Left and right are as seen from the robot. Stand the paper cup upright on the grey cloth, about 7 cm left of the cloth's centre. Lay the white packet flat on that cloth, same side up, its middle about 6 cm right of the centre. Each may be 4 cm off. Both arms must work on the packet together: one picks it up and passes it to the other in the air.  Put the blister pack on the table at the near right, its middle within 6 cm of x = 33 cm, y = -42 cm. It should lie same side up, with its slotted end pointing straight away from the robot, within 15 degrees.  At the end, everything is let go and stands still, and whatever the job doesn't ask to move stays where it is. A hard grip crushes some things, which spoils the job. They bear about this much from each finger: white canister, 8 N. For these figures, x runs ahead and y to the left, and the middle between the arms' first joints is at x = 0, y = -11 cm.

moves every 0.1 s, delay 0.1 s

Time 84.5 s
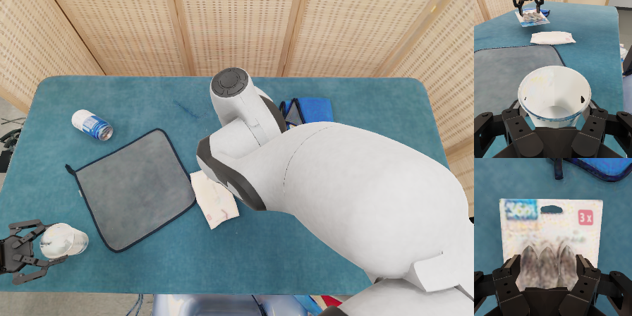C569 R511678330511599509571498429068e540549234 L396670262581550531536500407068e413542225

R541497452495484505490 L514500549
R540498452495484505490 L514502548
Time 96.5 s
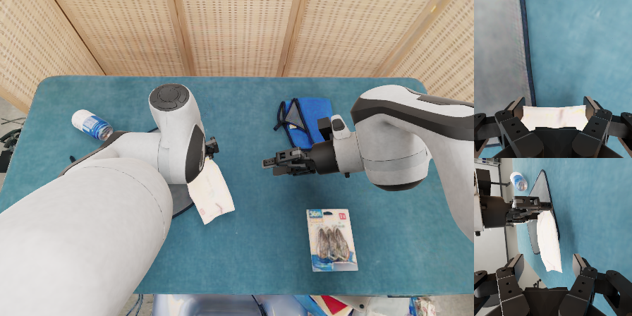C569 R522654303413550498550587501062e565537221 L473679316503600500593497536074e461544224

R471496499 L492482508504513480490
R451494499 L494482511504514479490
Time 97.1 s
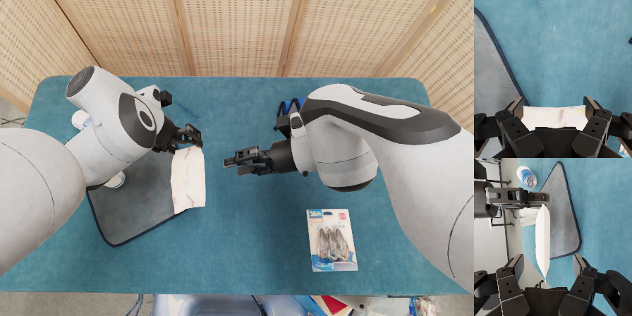C569 R496652302413550497550587501062e557536220 L468668323543590501590457506074e444541227

R461510501 L500499505501502496490
R470516502 L509502499
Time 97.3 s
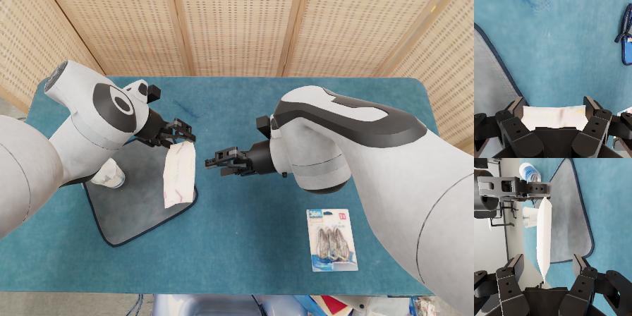C569 R486652302413550497550587501062e555537221 L465667325550587500587450502074e442542229

R473517501 L505501500
R476514501 L497501501
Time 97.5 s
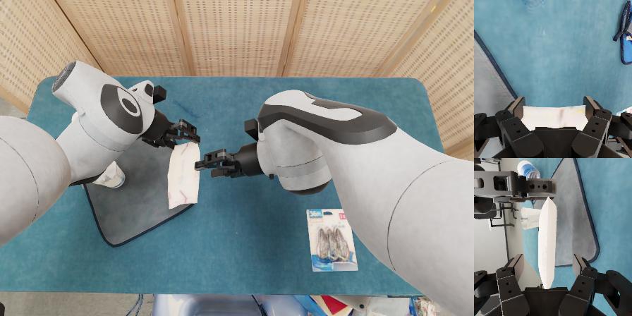C569 R480656302413550497550587501062e553539224 L468667324550587500587450502074e442542229

R478512501 L498500501
R489506501
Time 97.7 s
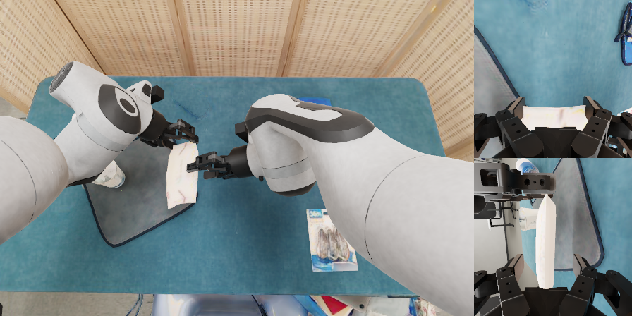C569 R475659301413550497550587501062e551540226 L467667325550587500587450502074e442542229

R497502501 L502500500
R502498501500501500460
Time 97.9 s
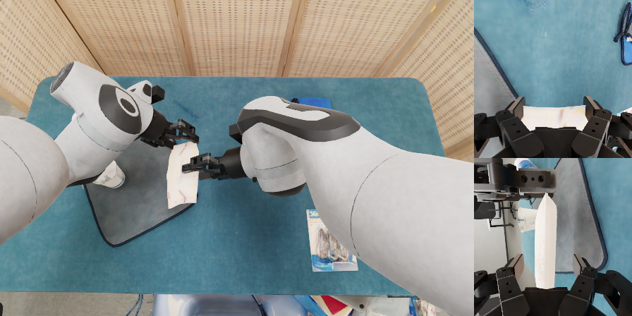C569 R473660302413550497550587501062e551541228 L467667325550587500587450502074e442542229

R501498500500500500460
R500499500500500500460
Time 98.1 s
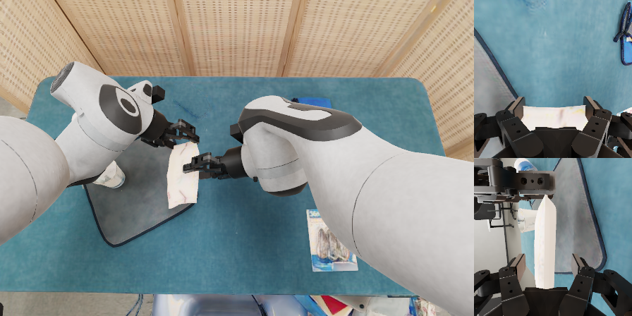C569 R473660302413550498550587501054e551541228 L467667325550587500587450502074e442542229

R500499500500500500460
R501499500500500500460
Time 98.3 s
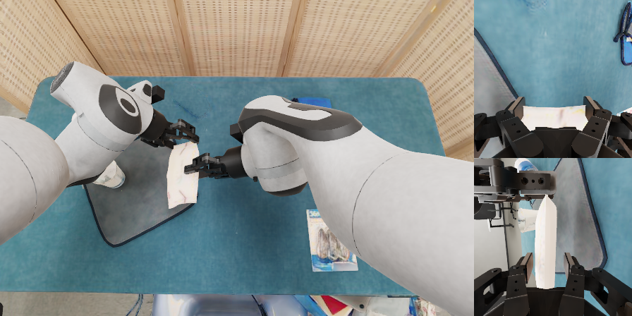C569 R473660302413550498550587501036e551541227 L467667325550587500587450502074e442542229

R501499500500500500469
R502501500500501500478
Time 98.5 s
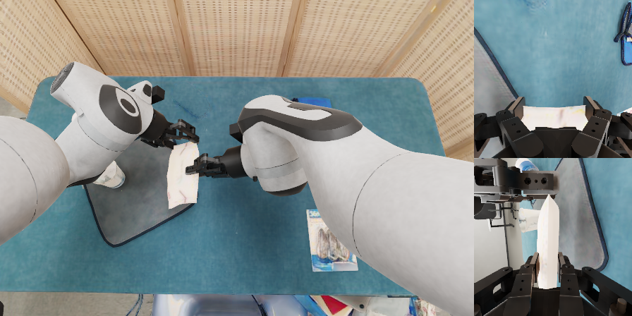C569 R473659302413550498550587501019e551541227 L467667325550587500587450502074e442543229

R501502499500500500485
R501502500500500499485
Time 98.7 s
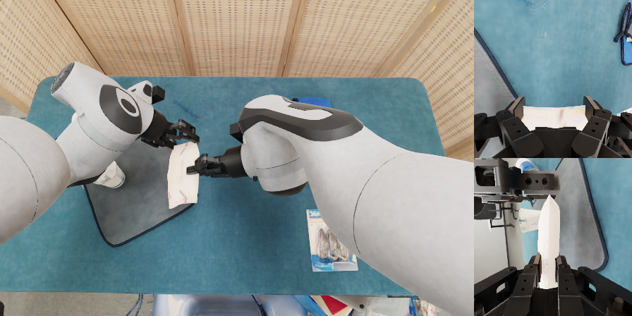C569 R473659302413550498550587501016e551541227 L467667325550587500587450502074e442543229

R501501500500500499485
hold
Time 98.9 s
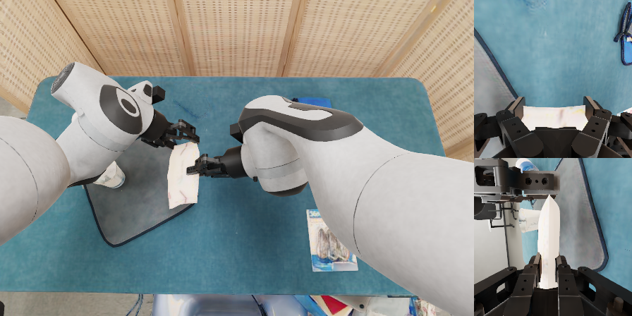C569 R473659302413550498550587501015e551541227 L467667325550587500587450502073e442543229

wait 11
L500500500500500500514
L500500500500500500512
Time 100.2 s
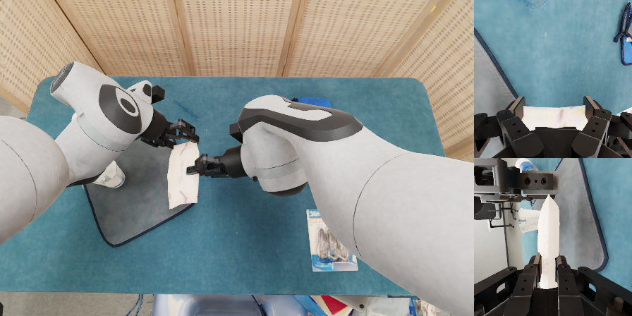C569 R473659302413550498550587501015e551541227 L467667325550587500587450502073e442542229

L500500500500500500512
L500500500500500500505
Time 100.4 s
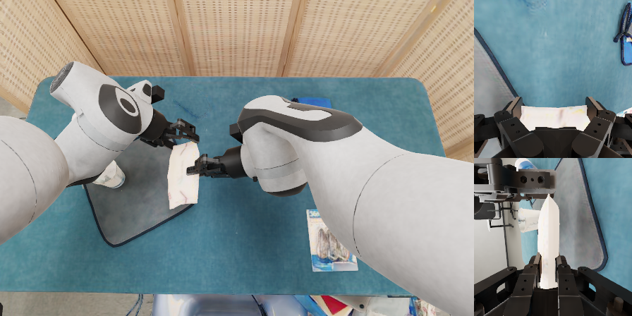C569 R473660302414550498550586501015e551541227 L467667325550587501587450502082e442542229

R499498501 L502502499
R497497500 L503503499
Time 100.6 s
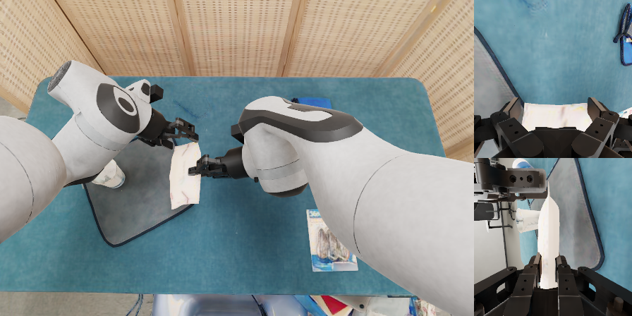C569 R474660302414551498551586501015e551541227 L466667325550587501587450502085e442542229

R498498500 L503502499
R498499500 L502501500
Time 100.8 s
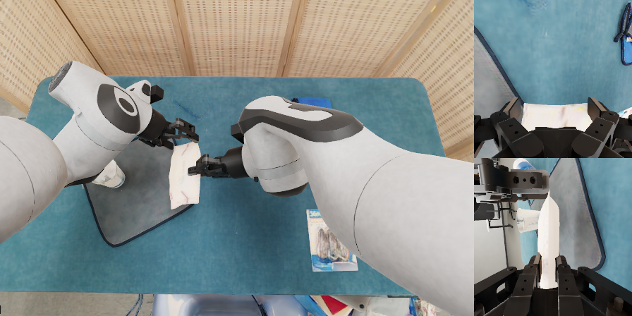C569 R474660302414550498550586501015e551541227 L467667325550587500587450502085e442542229

hold
hold
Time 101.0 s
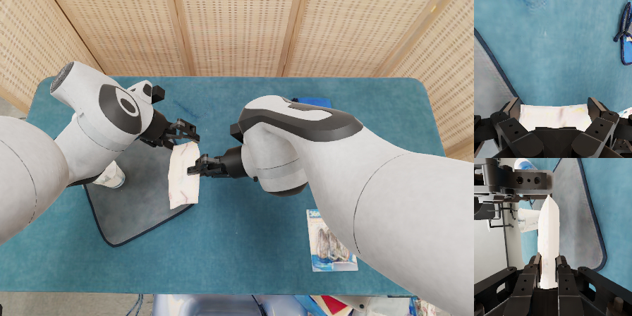C569 R473660302414550498550586501015e551541227 L467667325550587500587450502085e442542229

hold
L497496507
L495492513
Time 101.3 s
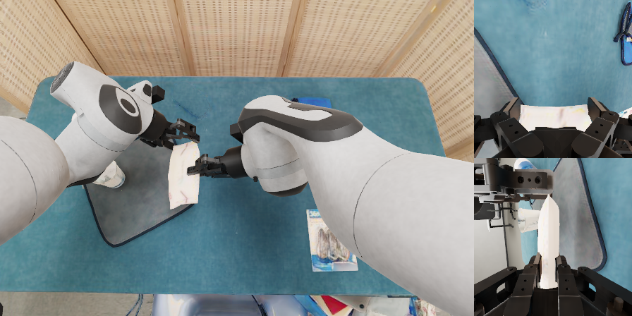C569 R473660302414550498550586501015e551541227 L467667325550587501587450502085e442543229

L486477516500501504500
L479467513500503508500
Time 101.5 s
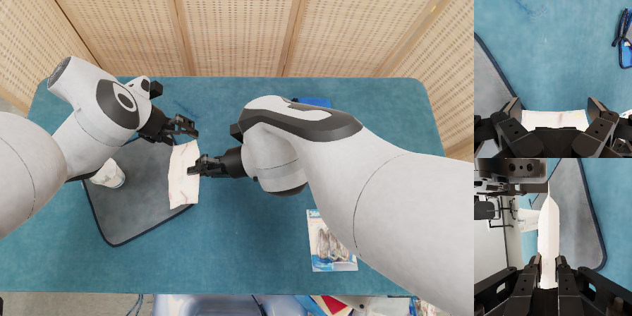C569 R473660302414550498550586501015e551541227 L465665328549587501587451501085e442543229

R490505500 L470455506500504512500
R480511500 L466453499500505515500
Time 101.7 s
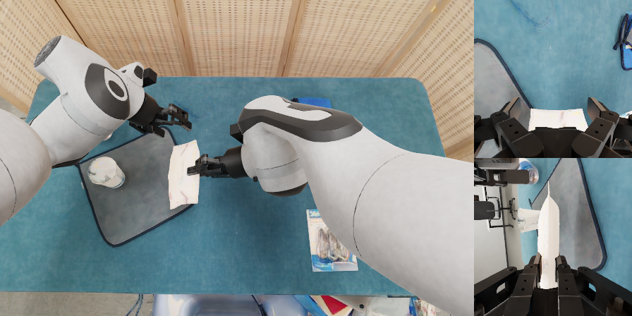C569 R473660302414550498550586501015e550541228 L460657331543590501590457499085e441541227

R466519500 L457460496500505517500
R461522501 L453465497500505516500
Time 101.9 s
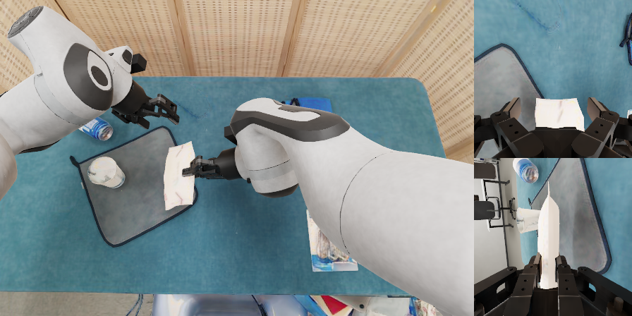C569 R468663301414550497550586501015e549543230 L453648331533594500594467495085e440538223

R460522502 L448471497500505516500
R461522502 L447470498500505516500
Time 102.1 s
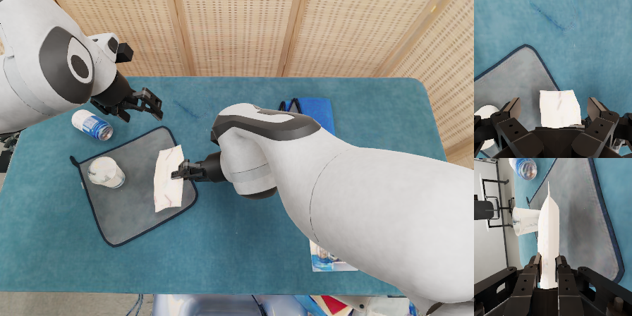C569 R460668301414550497551586501015e546547233 L442641331522598500597478491085e438536219

R470521502 L449469497500504516500
R477520502 L449469497500504516500
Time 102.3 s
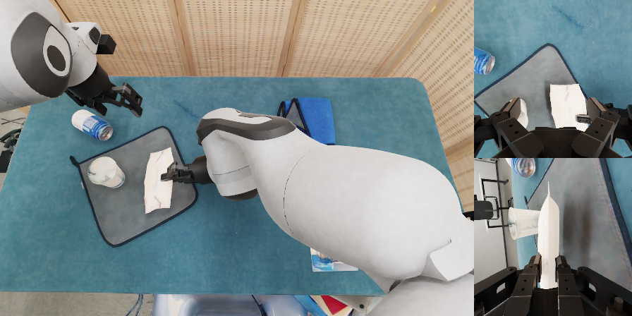C569 R452672301414551497551586501015e542551237 L431635330511599500599489488085e437534217

R488518502 L470483498500503510500
R491517502 L492495498500501503500
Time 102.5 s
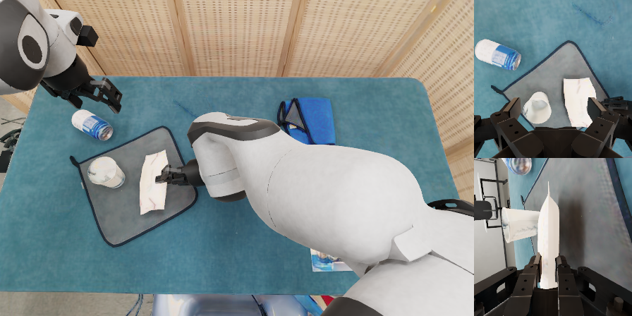C569 R448677301414551497551586501015e540555240 L422629330501600500599499485085e436533215

R496510501 L504503499
R498503502
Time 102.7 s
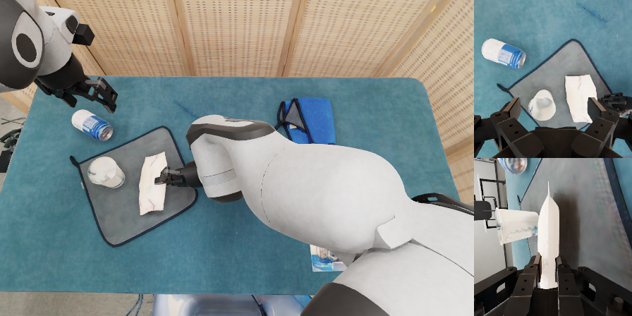C569 R447680301414550498550586501015e539558241 L421629330500600500599500484085e436533215

R500498502 L498498500
hold
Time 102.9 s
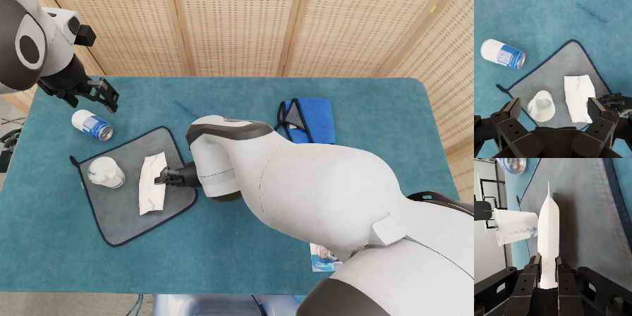C569 R446680301414550498550586501015e539558242 L421629330500600500599500484085e436533215

hold
hold
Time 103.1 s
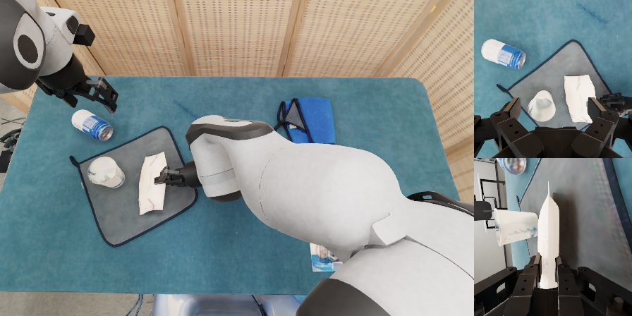C569 R446680301414550498550586501015e539558242 L421629330500600500599500484085e436533215

hold
R500500500500500497540
R500501500500500494540
